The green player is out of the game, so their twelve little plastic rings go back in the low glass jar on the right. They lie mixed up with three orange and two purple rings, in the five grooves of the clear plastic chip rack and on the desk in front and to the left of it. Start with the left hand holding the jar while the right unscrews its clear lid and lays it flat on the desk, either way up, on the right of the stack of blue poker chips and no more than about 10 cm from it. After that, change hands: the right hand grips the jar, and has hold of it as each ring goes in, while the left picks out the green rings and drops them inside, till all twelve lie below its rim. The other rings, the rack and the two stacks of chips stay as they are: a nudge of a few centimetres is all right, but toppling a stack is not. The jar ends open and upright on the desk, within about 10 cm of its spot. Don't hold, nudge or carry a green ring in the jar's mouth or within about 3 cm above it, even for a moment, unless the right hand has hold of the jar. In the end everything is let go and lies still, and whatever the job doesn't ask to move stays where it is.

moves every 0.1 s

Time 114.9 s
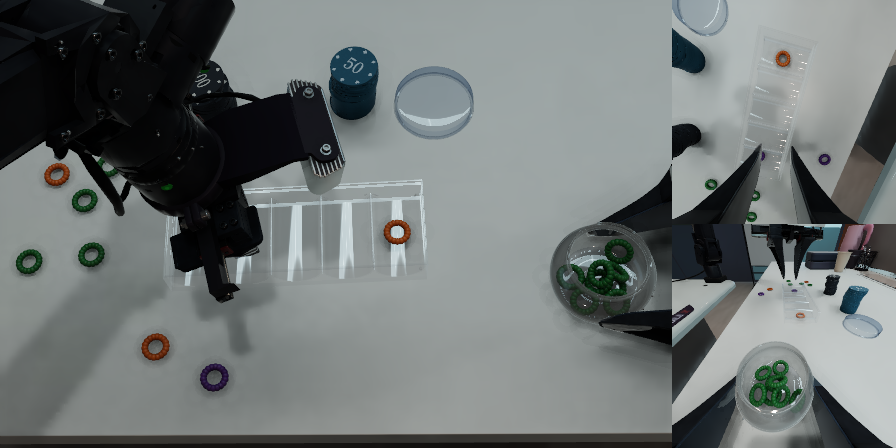C563 R539668324409541495499511599074 L470653328521598505521501402033

L456504500497501514500
L457504500497501513500
L457504499496501512500
L457504500496501511500
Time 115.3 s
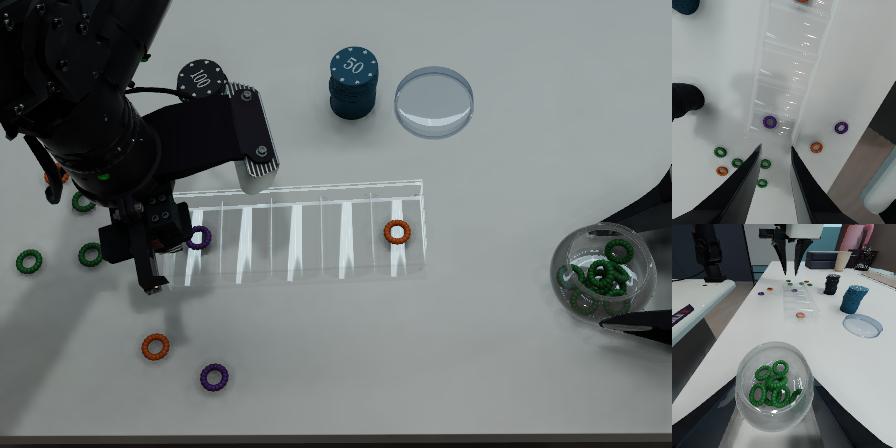C563 R539668324409541495499511599074 L458653330509600503522501402033

L457504499496501511500
L471503498497501508500
L476505497498501506500
L478507497498501504500
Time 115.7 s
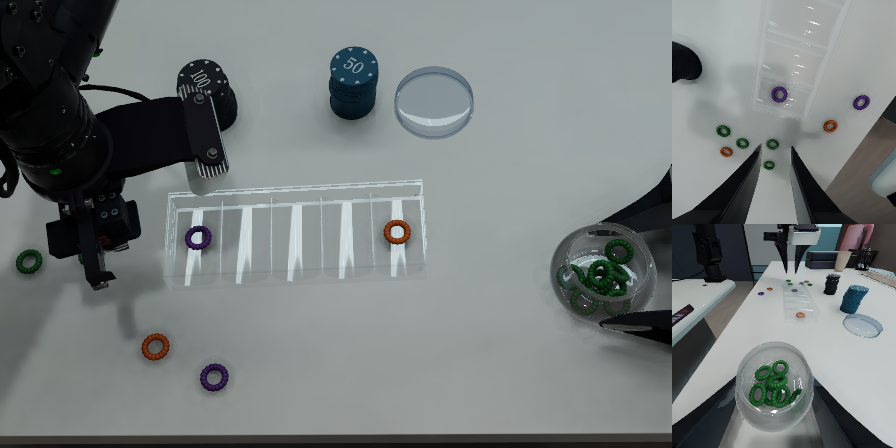C563 R539668324409541495499511599074 L447655331501600501522501402033

L475509497498501504500
L482506498498501504500
L489508497498501503500
L493511496498501502500
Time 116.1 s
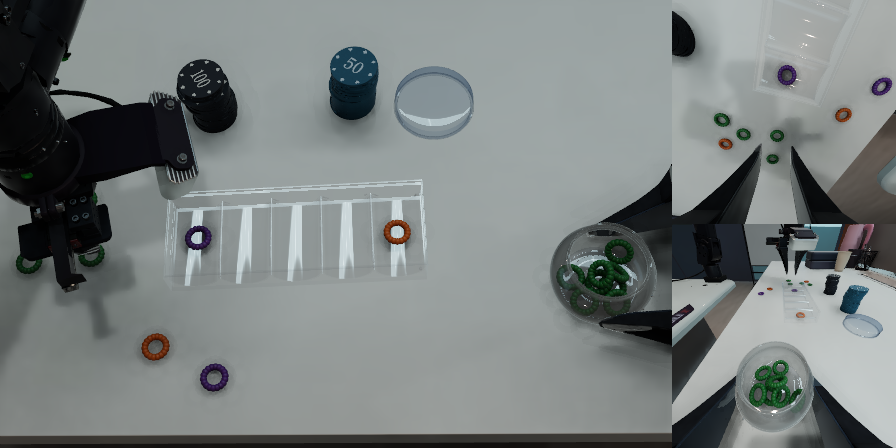C563 R539668324409541495499511599074 L442657332499600501522502402033

L493513496498501502500
L493511496498501502500
L494510496
L494510496
